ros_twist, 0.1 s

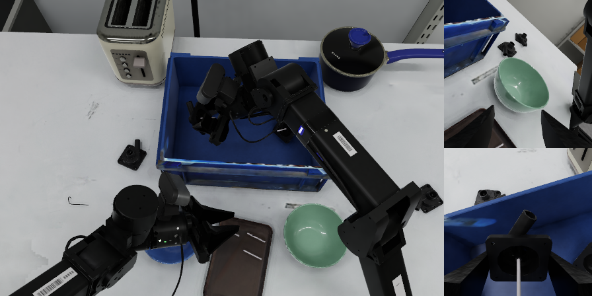R 430 85 135, 12 69 -71, 95 -28 -11, 54. L 203 23 147, 22 -92 -32, -73 -37 58, 39. Camera 41 32 776, 44 1 -90, 3 -100 0

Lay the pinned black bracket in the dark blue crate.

right_twist: {linear: {x: 0.047, y: 0.023, z: -0.083}, angular: {x: -0.14, y: 0.00, z: -0.32}}
right_gripper: {position: 0.013}
left_twist: {linear: {x: -0.003, y: -0.003, z: -0.030}, angular: {x: 0.24, y: -0.18, z: -0.18}}
left_gripper: {position: 0.033}
